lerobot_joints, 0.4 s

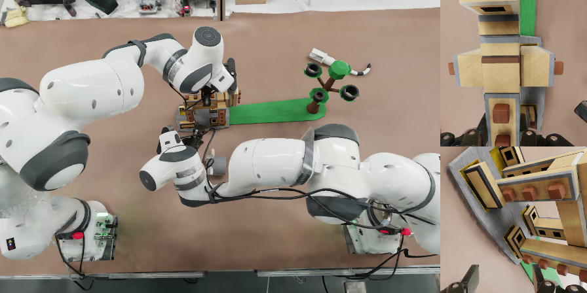R joints 81 53 -3 -73 -45 99 41, 305 87 86, 66 -40 -63, 54 -34 77, 60. L joints -75 23 28 -108 -5 130 41, 424 79 157, 4 11 -99, -100 -6 -5, 31. Camera -94 18 1032, 35 1 -94, -1 -100 -1
{"right_j1.pos": 80.8, "right_j2.pos": 52.7, "right_j3.pos": -3.1, "right_j4.pos": -72.9, "right_j5.pos": -45.4, "right_j6.pos": 98.9, "right_j7.pos": 41.3, "right_grip.pos": 70, "left_j1.pos": -75.4, "left_j2.pos": 23.2, "left_j3.pos": 27.8, "left_j4.pos": -108.2, "left_j5.pos": -5.5, "left_j6.pos": 130.1, "left_j7.pos": 41.5, "left_grip.pos": 37}

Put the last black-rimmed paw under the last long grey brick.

{"right_j1.pos": 80.8, "right_j2.pos": 52.7, "right_j3.pos": -3.1, "right_j4.pos": -72.9, "right_j5.pos": -45.4, "right_j6.pos": 98.9, "right_j7.pos": 41.3, "right_grip.pos": 69, "left_j1.pos": -75.1, "left_j2.pos": 23.8, "left_j3.pos": 27.5, "left_j4.pos": -108.3, "left_j5.pos": -5.7, "left_j6.pos": 130.6, "left_j7.pos": 41.6, "left_grip.pos": 0}
